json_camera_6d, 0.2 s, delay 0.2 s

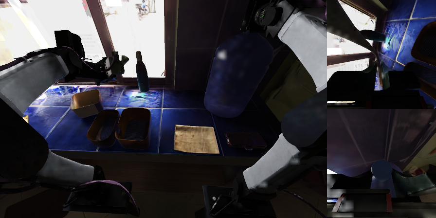R 353 -327 478, 32 -60 73, 95 20 -26, 58. L -227 -147 560, 52 -11 85, 18 98 2, 12. Camera 555, -2 -70 -72
{"right": {"position": [0.353, -0.327, 0.478], "rotation": [-0.010, -0.775, -0.632, 0.946, 0.198, -0.257], "gripper": 0.058}, "left": {"position": [-0.227, -0.147, 0.560], "rotation": [0.834, -0.144, -0.533, 0.182, 0.983, 0.020], "gripper": 0.012}}

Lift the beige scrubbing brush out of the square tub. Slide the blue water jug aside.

{"right": {"position": [0.304, -0.340, 0.450], "rotation": [-0.018, -0.720, -0.694, 0.954, 0.196, -0.228], "gripper": 0.017}, "left": {"position": [-0.127, -0.154, 0.504], "rotation": [0.650, 0.143, -0.746, 0.122, 0.950, 0.288], "gripper": 0.000}}
